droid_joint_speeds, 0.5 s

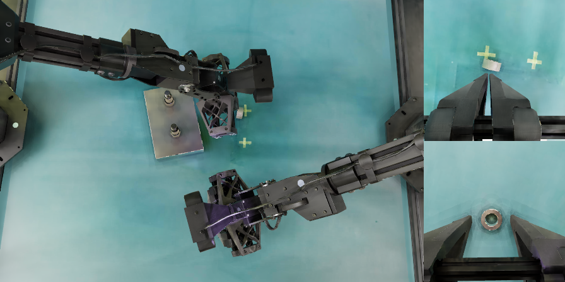R joints 20 23 21 0 21 1, -164 -25 16, -14 39 -91, 95 33 0, 45. L joints 7 25 8 0 30 0, 61 -51 52, 5 -44 -90, -99 -13 1, 0. Camera -181 4 786, 22 -2 -97, 3 -100 3

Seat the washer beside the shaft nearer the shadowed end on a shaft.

[0.00, 0.00, 0.00, 0.00, 0.00, 0.00, 0.32, 0.00, 0.05, 0.01, -0.01, -0.06, 0.01, 1.00]
